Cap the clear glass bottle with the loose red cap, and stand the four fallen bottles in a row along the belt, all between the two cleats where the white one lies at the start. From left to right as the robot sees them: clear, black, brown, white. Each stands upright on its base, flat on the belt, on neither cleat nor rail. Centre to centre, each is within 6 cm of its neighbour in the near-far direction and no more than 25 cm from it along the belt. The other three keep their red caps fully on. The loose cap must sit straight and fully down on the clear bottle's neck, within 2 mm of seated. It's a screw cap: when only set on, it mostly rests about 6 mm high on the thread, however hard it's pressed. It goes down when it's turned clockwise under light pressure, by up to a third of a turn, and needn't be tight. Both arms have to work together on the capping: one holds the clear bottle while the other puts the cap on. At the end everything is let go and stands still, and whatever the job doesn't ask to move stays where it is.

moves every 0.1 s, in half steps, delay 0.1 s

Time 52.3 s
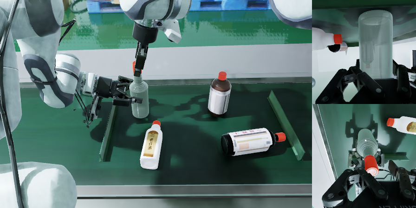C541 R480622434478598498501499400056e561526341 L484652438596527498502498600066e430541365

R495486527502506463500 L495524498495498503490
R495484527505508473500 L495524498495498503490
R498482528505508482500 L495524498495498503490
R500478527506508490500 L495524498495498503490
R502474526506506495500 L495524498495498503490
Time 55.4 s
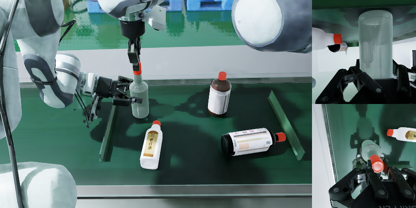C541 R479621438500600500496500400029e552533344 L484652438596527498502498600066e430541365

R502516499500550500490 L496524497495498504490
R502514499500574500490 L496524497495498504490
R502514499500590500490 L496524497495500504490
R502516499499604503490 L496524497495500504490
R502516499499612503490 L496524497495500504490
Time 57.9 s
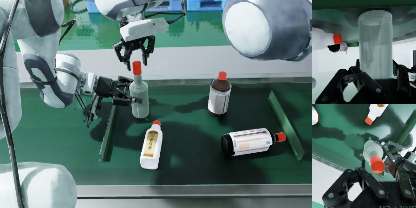C541 R480621438502600501411502455055e548533341 L484652438596527498503498600066e430541365

L496524497495498503490
R500478500500500500505 L497514499496500502514
R500458500500502500505 L500504500500500500500
R514454473488516495519 L500504500500500500523
R531456445475528490514 L500504500500500500518
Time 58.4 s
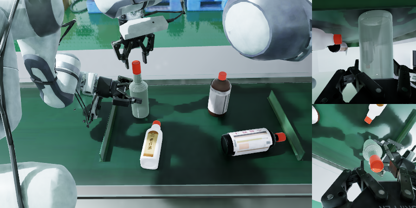C541 R479619438501600501411502455060e548533342 L484653438596527498503498600075e430541365

R547510415463546487518 L500498500500500500509
R555560398455556486506 L500494500
R561606388452560488510 L482482500
R567634383448562490506 L464472500
R563638387452556492509 L417452498500500504500
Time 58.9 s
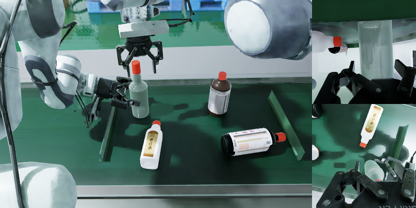C541 R486624423503597475402499481082e549533342 L483654439596527498503497600089e429542365

R557632394457552494500 L376434496500500509500
R537610413471538496500 L339414494497500521500
R522592427483528497500 L324402490495498531500e463422429
R509566445492516497500 L332400489494498543500e478412419
R500546455496510497500 L347404488495496549500
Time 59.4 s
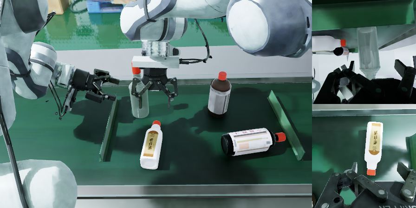C541 R494647407496588454400498505088e551534345 L459647441592539499504495600089e424537360

R498524472498508496500 L375424490495496549500
R498512483498508496500 L399440489495496545500
R501504488501506497500 L433458486496496533500
R502504490501506497500 L455474486494496525500
R502504490501506497500 L479486484494496514500
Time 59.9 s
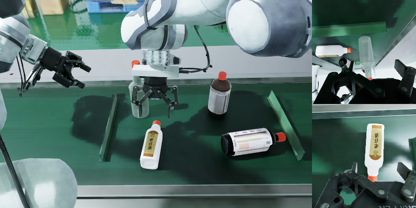C541 R494651404496588452400499507088e551534345 L436636441579561500504495600089e422526350

R502504490501506497500 L494490483493496508500
R502502490 L500492482494496505500
R503500492 L503490483493496504500
R504496494 L502490481493496504500
R505492496 L502490481493496504500
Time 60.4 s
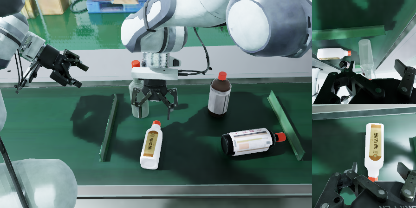C541 R494652403495588453400500509088e551534344 L433635442576566500505495600089e423525349

R504490498 L503488483495496503500
R504492498 L502488486
R503496501 L501490488
L501494493
hold
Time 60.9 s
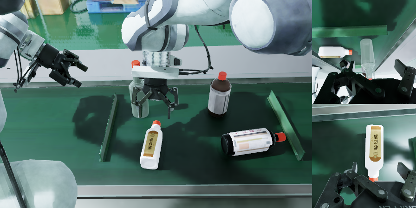C541 R494651402495588453400499510088e552533344 L433634439575566499503498600089e424524348

R501504502
R501504502 L500506504
R501504502 L500504504
R501504502 L500504504
R501504502 L500504504
R501502502 L500504504
L500504504
L500504504
L500504504
L500504504
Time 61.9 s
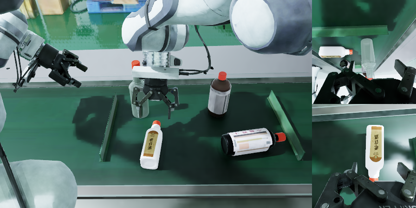C541 R494651402495588453400499509088e552533344 L433633439575567499503498600089e424523347

L500502504
L500502504
L500500504
L500498504
L500498504
L500498504
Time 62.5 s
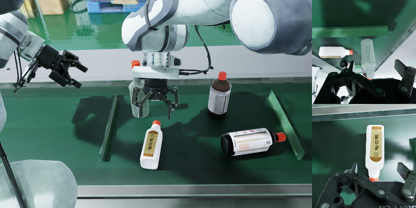C541 R494651402495588453400500509088e552533344 L433634439575567499503498600089e424523347

R496514495
R493524490499502498500
R490554474
R489578459
R490592452
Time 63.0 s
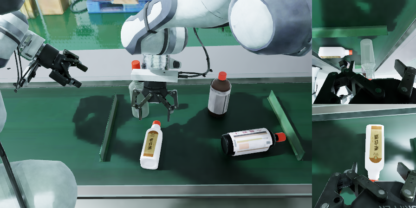C541 R493654401495588453400500509088e551534344 L433634439574567499503498600089e424524347

R492594446
R491578453
R491562460
R490540471499504503500
R492526479498504505500
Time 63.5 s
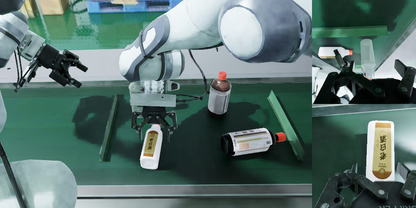C541 R493670393498588453400502509088e548537345 L433634439574567499503498600089e424524348

R491512487498504505500
R492504493498504505500
R493502495498504505460
R493502495498504505460
R493502495498504505460
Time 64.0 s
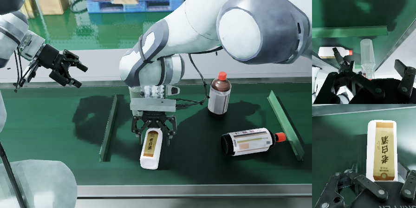C541 R493672392497588453400502509079e547538345 L433634439574567499503498600089e424524348

R493502495498502505460
R497502495499500503460
R499502494499500503460
R499502494499500503460
R499502494
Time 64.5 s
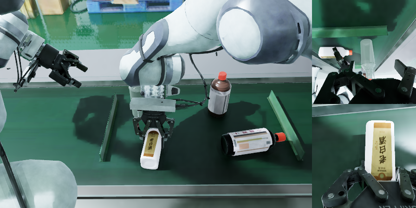C541 R492672392496588453401501511056e547538345 L433634439574567499503498600089e424524348

R499502494
R499502494
R499502494
R500488496
R498472496
R499436498
R500400500
R500388500
R504386498
R506414495
